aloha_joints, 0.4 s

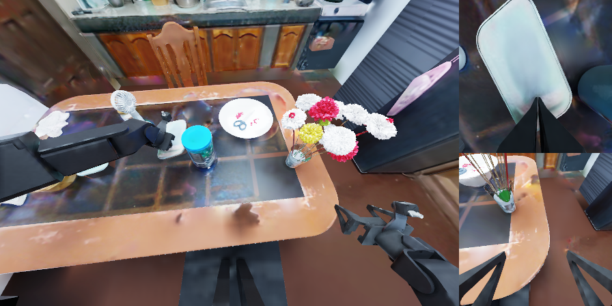R joints 53 15 -33 -127 -33 15 31, 270 -363 101, 79 0 -62, 0 -100 0, 99. L joints 47 -57 -77 105 70 31 -53, 521 288 66, 30 -7 -95, -29 -96 -2, 1. Torso joints 68. Base. Camera 216 27 533, 50 0 -87, 1 -100 0
[0.812, -0.999, -1.335, 1.833, 1.230, 0.545, -0.929, 0.01, 0.928, 0.259, -0.577, -2.214, -0.569, 0.270, 0.537, 0.99, 0.068, 0.000, 0.000, 0.000]

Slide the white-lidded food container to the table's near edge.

[0.720, -1.058, -1.306, 1.951, 1.183, 0.593, -0.903, 0.02, 0.928, 0.259, -0.577, -2.214, -0.569, 0.270, 0.537, 0.99, 0.068, 0.000, 0.000, 0.000]
